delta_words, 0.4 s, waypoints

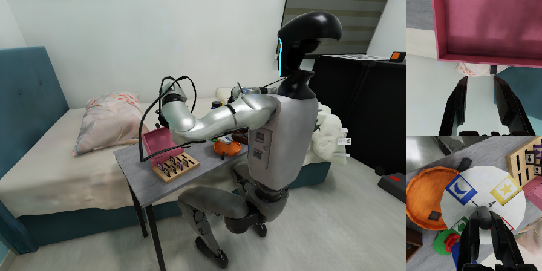R 88 359 685, -40 88 -27, -85 -47 -26, 15. L -150 291 639, -39 70 59, -80 6 -60, 34. Camera 563, 0 49 87, 100 0 0

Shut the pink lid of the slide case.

R right 3 away 3 tipnear 1 cw 5 tipright 1 close 15 L left 18 near 3 ccw 4 tipleft 4 open 1
